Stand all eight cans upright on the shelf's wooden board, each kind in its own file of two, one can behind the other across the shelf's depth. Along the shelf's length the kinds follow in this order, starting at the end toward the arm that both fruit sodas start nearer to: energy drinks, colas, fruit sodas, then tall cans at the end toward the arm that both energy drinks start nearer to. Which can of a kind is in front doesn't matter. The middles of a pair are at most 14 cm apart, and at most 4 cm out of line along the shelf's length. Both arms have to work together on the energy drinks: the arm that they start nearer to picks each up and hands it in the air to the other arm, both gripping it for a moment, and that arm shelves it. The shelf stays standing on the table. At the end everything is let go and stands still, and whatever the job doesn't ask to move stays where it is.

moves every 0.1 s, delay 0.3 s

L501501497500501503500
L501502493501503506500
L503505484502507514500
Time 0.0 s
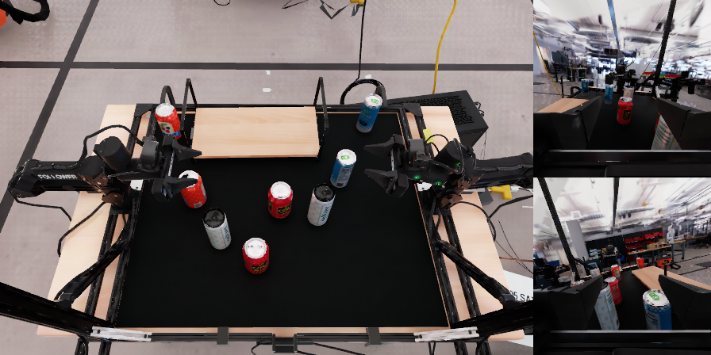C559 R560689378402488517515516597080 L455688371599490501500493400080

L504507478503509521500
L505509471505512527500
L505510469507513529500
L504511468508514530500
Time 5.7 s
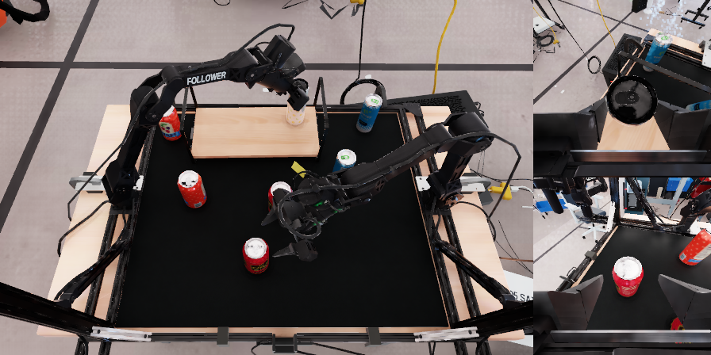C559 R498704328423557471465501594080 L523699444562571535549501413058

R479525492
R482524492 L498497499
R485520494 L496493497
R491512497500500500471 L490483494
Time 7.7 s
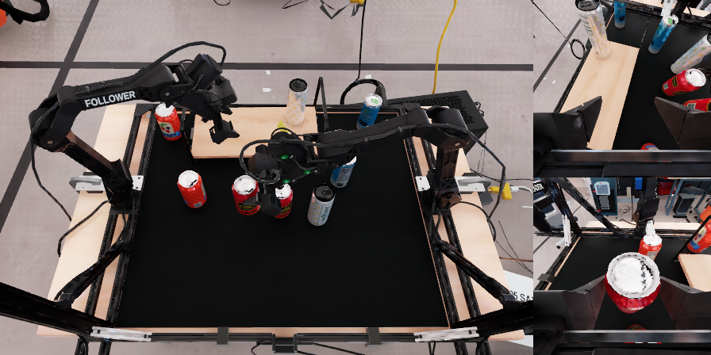C559 R481697362419558492491501600066 L474692405558580516527501404078

R495488575500514501490 L457514461499507504500
R493488575500514501490 L458514463499507504500
R493489575500513501490 L460515465499506504500
R492491575500513501490 L466513472500505504500
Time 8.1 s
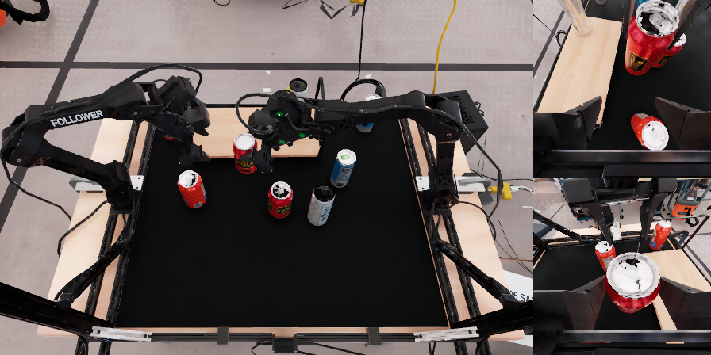C559 R481693388419558507509501600066 L459697392555583510517501401078

R491492574501513501490 L472511477500504503500
R492499567501512501490 L482508486500503502500
R493506559500511501490 L489504491
R494519539500507501490 L495501496
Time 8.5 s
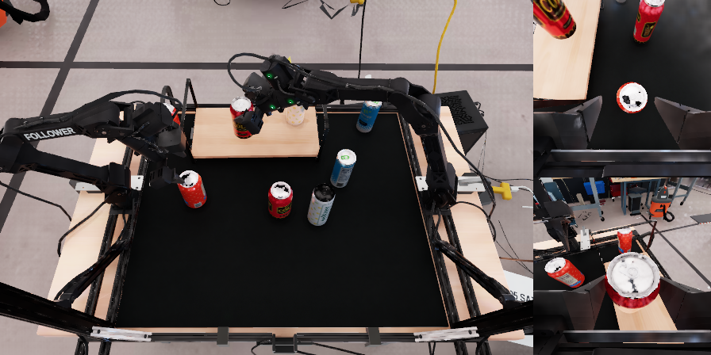C559 R477691422422558523530501596066 L442702376550586504507500400078

R496528521501504501490 L498501499
R497528507
R498524502
R499513500
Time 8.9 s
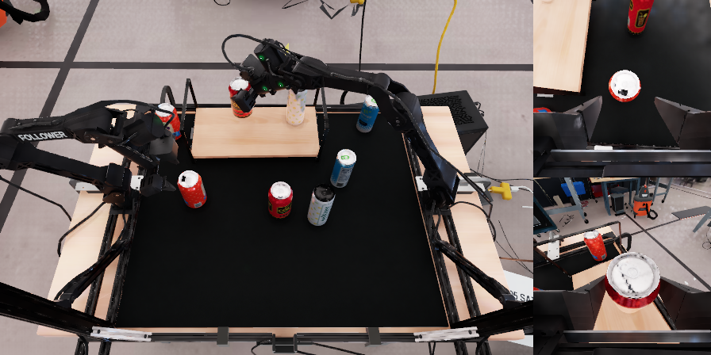C559 R475697443426558534542500591066 L438704373549587502505500400078

R499507500
hold
hold
hold
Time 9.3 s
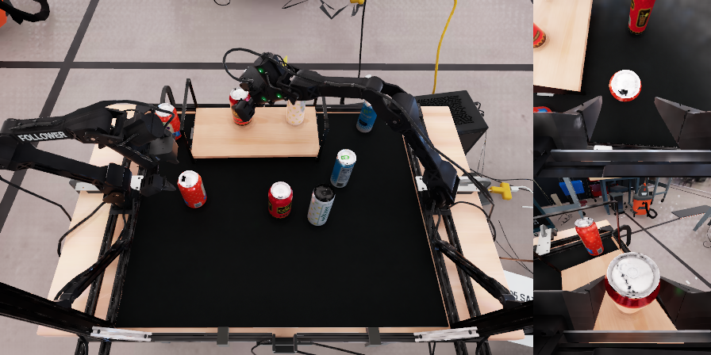C559 R474706444426557534542500591066 L438704373549587503505500400078

hold
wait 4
R500499500500500501515 L505507500
R500499500500500500515 L509515501
R500500500500500500512 L514524502
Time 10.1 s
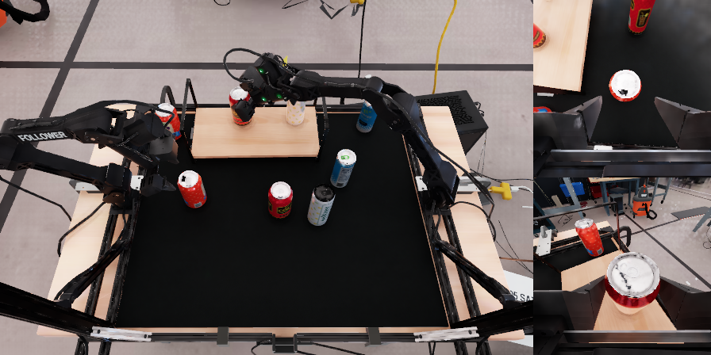C559 R474706444425557534542500591066 L438704373549587503505500400078

L517529502
R502498498 L515527502
R504493497 L513522501
R510485495 L508513500500500500472
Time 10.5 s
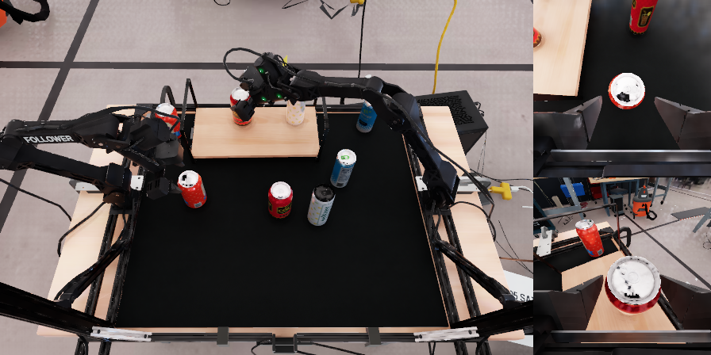C559 R474706444425556535542500591079 L442710374551586503505501400078

R514479493 L504507500500500500472
R521470491 L501503500500500501482
R527465491499501499500 L499502500500500501485
R535467491499502499500 L499494500500500500485
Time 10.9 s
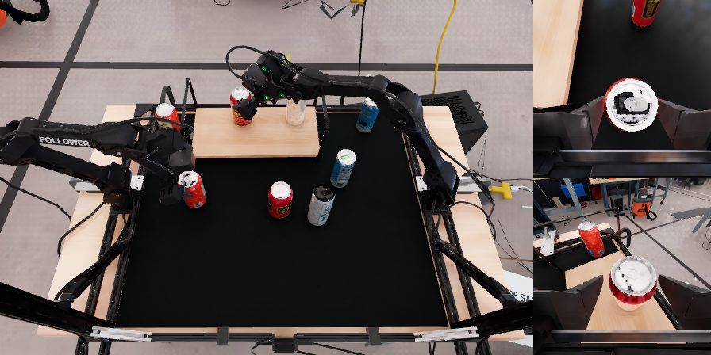C559 R477702442425556535542500591079 L446718374550587503505501400068

R542472494499504499500 L500486500500500500485
R548480496500506500500 L504472504
R551485497501508501500 L510460509
R554491497501508502500 L526459525500498499490
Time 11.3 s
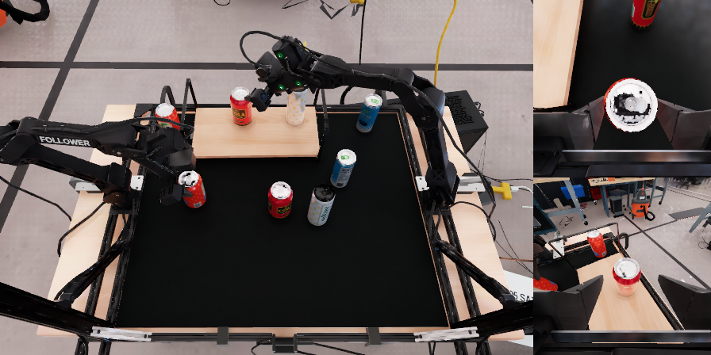C559 R488689439426557536544501590079 L446717374549587503505501400066

R554495497501508502500 L539464538500496499490
R555500497501509502500 L548472547500495499490
R556504497501509502500 L551477550500496499490
R555507497502509502500 L552482553500496499490
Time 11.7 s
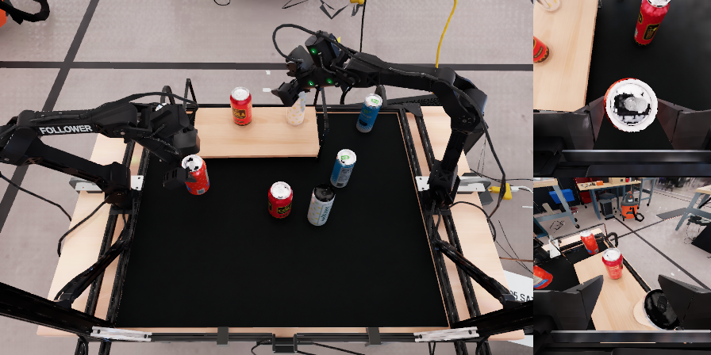C559 R509682438429555544553500585079 L453703381548587504507500400066

R554509497502509502500 L551484553500496499490
R554511496502509502500 L551486554500496499490
R554512496502508503500 L550487555500495499490
R553515496502509502500 L547490557500495499490
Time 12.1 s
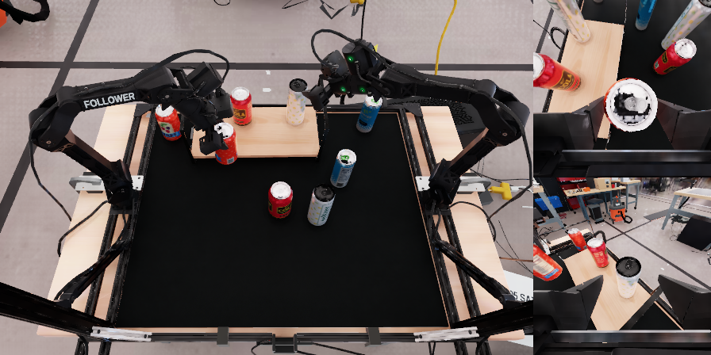C559 R531684436433552553563500578079 L473695401549587507513500401066

R553518497502509502500 L545491559501496499490
R551521496502509502500 L534499557500496499490
R551522496502509502500 L523506555500497499490
R548522495502508502500 L512520538
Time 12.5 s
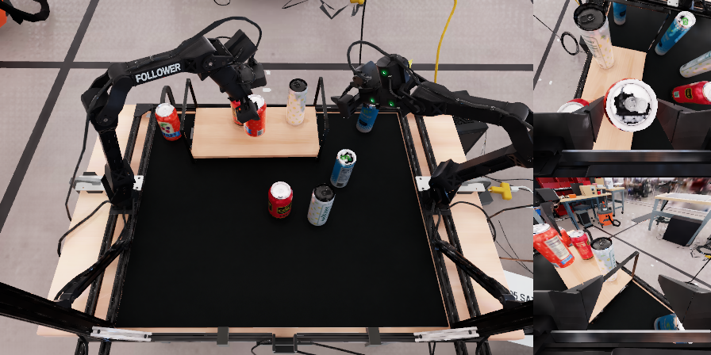C559 R553688435439548563572500569079 L493692424549587509520500402066

R547521496502508501500 L505530523500499500490
R538517497502507501500 L502531508
R530515498501506501500 L501526503
R519510498501504501500 L501516500
